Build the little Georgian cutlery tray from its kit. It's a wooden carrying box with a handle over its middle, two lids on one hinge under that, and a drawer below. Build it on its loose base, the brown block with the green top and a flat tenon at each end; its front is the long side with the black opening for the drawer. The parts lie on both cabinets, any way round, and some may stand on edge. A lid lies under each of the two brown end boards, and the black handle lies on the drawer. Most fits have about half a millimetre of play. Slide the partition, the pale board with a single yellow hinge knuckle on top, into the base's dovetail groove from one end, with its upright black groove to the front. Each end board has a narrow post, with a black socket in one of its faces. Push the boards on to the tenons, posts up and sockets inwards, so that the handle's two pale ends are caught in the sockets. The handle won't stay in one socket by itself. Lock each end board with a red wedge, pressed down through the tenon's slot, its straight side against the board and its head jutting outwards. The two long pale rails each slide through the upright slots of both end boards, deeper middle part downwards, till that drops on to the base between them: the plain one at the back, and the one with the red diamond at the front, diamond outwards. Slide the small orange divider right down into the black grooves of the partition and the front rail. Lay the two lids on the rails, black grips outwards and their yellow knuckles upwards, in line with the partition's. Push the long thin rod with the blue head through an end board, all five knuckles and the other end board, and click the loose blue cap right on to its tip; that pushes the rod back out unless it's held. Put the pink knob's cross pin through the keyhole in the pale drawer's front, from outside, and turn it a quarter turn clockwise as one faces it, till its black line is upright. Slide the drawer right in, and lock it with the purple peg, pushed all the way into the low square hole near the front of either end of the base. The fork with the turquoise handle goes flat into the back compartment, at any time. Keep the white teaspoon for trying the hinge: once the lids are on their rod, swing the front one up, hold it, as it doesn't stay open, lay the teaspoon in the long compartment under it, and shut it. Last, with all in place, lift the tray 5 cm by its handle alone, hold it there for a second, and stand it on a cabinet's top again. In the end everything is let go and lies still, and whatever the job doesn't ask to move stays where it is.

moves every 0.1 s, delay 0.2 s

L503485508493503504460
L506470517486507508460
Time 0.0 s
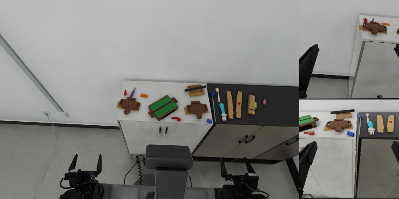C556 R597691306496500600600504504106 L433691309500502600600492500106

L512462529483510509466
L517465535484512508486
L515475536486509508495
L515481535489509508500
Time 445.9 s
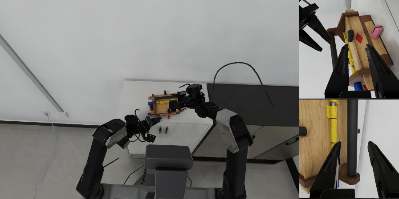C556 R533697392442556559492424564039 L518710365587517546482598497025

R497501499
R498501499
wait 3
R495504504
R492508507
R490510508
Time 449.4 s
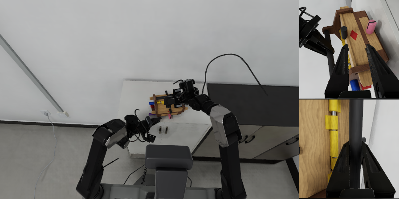C556 R529698395446566553488432572016 L518710364587517546482598497025

R497467504509499505490
R497468504508500505490
R497467504508500505490
R497467504509499505490
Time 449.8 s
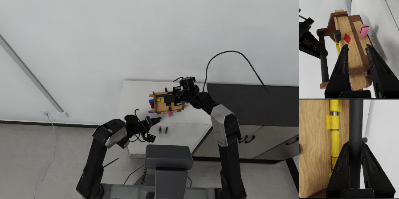C556 R528695396445564554488431571016 L518710364587517546482598497025

R498470503508499505490
R498478502506500503490
R500489501
R500497501
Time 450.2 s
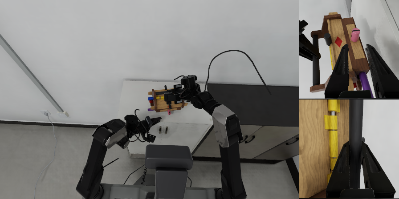C556 R528688397443559557491426567016 L518710364587517546482598497025

hold
hold
hold
hold
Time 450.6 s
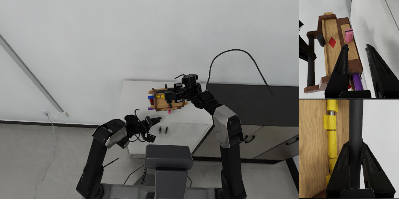C556 R528686397443558558491425566016 L518710364587517546482598497025

hold
hold
hold
hold
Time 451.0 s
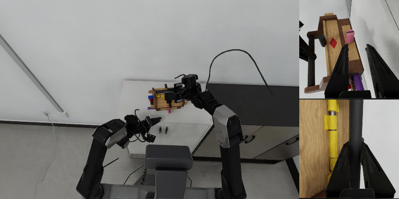C556 R528687397443558558491425566016 L518710364587517546482598497025

hold
hold
hold
hold
